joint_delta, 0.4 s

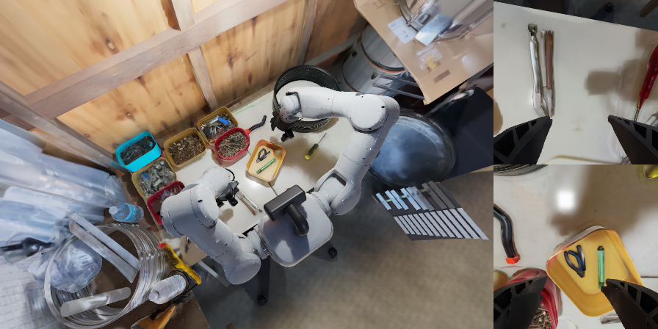R joints -118 56 95 -110 -112 -8 -47, 368 -233 191, 0 18 -98, -100 2 0, 62. L joints 119 84 -108 -131 -26 -21 -22, 235 121 134, -13 -2 -99, -18 98 0, 56. Camera 27 151 1258, 26 -16 -95, -53 -85 0

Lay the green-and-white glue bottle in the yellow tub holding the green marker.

R539415419583506553440501 L500500500500500500500501
